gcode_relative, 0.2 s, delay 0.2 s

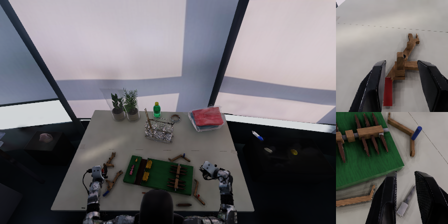R 319 -245 132, 55 58 -61, 82 -52 24, 20. L 335 377 73, 93 13 -35, 14 -99 2, 36. Camera -104 -17 1073, 69 -1 -73, 2 -100 3

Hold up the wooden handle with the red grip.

T1 G91 G1 X0.0 Y0.0 Z0.0 A0.0 B0.0 C0.0 S20.8
T2 G91 G1 X-0.4 Y0.3 Z-0.1 A0.0 B0.0 C0.0 S37.0
